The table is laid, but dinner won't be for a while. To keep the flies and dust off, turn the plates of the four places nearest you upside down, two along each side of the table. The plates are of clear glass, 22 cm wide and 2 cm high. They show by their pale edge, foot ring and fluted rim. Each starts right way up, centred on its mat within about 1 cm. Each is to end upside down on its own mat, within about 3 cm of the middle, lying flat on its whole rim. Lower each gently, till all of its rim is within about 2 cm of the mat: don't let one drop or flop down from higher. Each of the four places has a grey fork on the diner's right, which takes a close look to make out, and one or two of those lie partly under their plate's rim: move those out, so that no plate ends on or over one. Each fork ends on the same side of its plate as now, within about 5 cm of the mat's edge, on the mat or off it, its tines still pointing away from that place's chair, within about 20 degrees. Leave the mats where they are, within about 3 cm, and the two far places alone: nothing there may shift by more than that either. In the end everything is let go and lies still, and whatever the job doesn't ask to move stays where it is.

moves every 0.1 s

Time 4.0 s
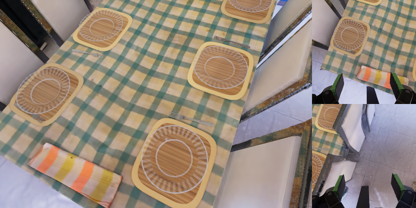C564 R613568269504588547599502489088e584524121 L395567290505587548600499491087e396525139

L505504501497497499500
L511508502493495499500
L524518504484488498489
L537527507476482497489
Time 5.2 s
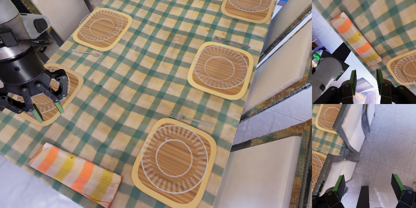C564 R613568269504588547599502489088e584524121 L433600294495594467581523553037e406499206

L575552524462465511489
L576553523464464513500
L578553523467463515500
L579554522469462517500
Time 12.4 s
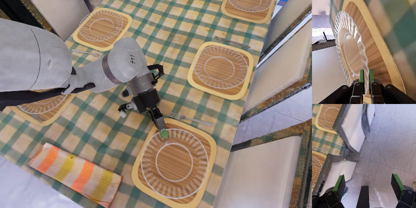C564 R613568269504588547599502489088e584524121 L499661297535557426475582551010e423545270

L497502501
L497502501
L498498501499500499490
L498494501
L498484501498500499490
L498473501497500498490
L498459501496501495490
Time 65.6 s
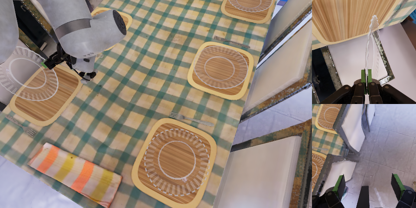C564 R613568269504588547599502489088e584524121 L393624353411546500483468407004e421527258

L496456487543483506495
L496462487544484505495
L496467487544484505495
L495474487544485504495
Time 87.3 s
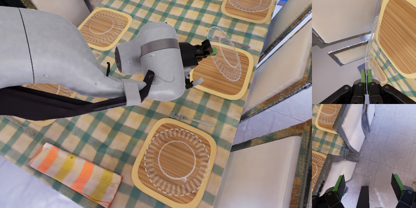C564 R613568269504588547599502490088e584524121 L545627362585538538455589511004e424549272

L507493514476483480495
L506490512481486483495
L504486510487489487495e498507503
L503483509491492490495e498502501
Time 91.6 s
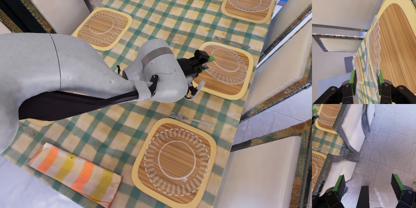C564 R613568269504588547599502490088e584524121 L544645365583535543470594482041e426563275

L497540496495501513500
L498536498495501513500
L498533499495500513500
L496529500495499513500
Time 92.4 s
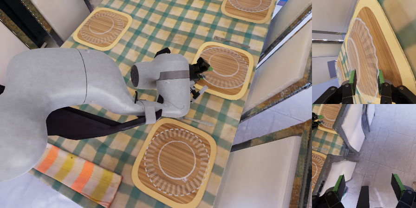C564 R613568269504588547599502490088e584524121 L545658363577552538455585474041e434568273

L489509499500499506500
L489506499501500506500
L490505499501500505500
L491505499501500505500
L491505499501500505500
L491505499501500505500
L491505499501500505500
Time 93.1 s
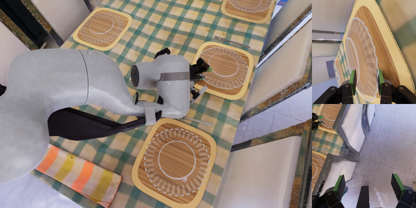C564 R613568269504588547599502490088e584524121 L544659363576553538454585473041e435568273

L491505499501500505500
L493504498500500504500
L495503497500501503500
L497502496
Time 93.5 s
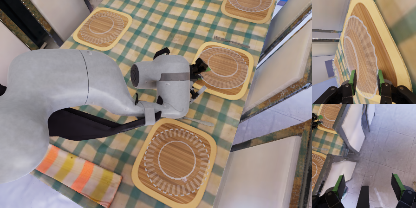C564 R613568269504588547599502490088e584524121 L543660364574555539452584474041e435568273

L497502496
L497502496
L497502496
L497502496
L497502496
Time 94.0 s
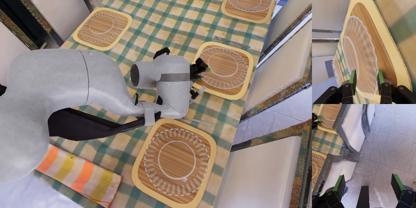C564 R613568269504588547599502490088e584524121 L543660364574555539451584474041e435568273

L497502496
L498502496
L499502497
L500502498
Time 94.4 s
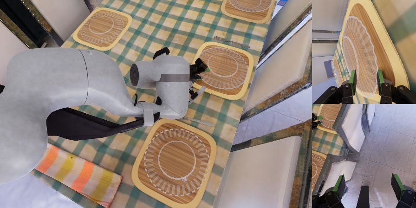C564 R613568269504588547599502490088e584524121 L542660363574556538451583474041e435567272

L500502498
L500502498
L500502498
L500502498
L500502498
L500502498
L499502497
L497502497
L493502495
L489502493
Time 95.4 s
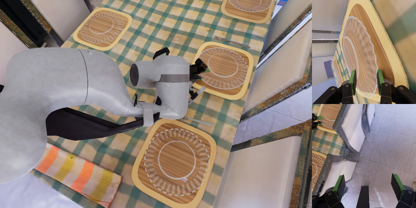C564 R613568269504588547599502490088e584524121 L542660363574556538450583474041e434566273

L482500490
L476499487
L473490485
L472481484
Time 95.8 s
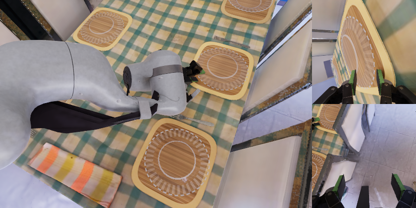C564 R613568269504588547599502490088e584524121 L536659360573556538450583474041e429562274

L474464484500500500507
L477449484500500499507
L478436482500501499523
L476430480500501499517
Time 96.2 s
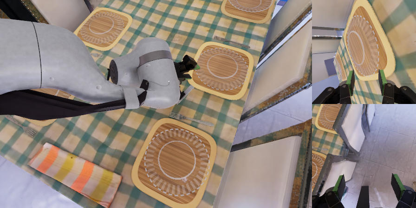C564 R613568269504588547599502490088e584524121 L529647358573557539450582474055e421551273

L474433479500501499532
L474438480499500498520
L479452483499500498522
L485464486499500498509
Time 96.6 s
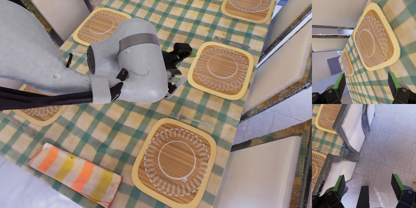C564 R613568269504588547599502490088e584524121 L521630353573557539449582475084e411538270

L493478491499500498506
L499488495
L503492498
L504492500
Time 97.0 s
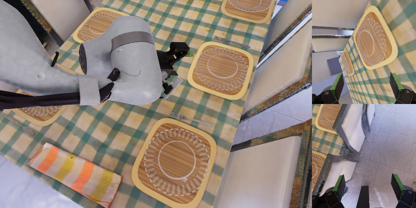C564 R613568269504588547599502490088e584524121 L519628351572557538449582474087e408535268

L504491502
L504490503
L504490503
L504490503
L504490503
L504490503
L504490503
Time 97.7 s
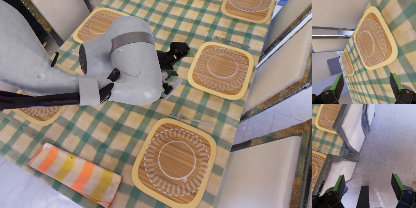C564 R613568269504588547599502490088e584524121 L519627351573557538449582474087e408535268

L503491503
L502494504
L501497503
L501499503
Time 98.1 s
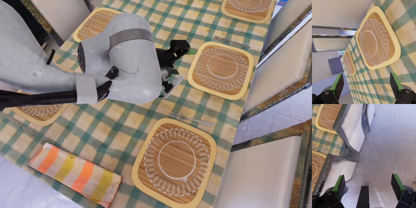C564 R613568269504588547599502490088e584524121 L519625351573556538450583474087e407535268

L502500502
L502500502
L502501502
L502501502
L502501502
L502501502
L502501502
L502501502
L502501502
L502501502
L502501502
L502501502
L502501502
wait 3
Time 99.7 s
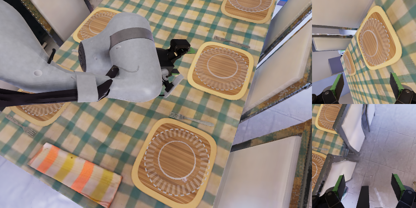C564 R613568269504588547599502490088e584524121 L520625352574556538451583474087e407536269

hold
hold
hold
hold
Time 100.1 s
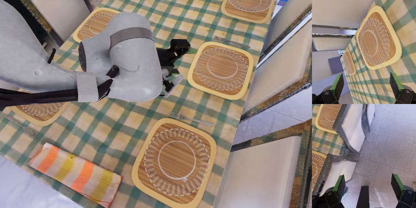C564 R613568269504588547599502490088e584524121 L520625352574556538451583473087e407536269

done
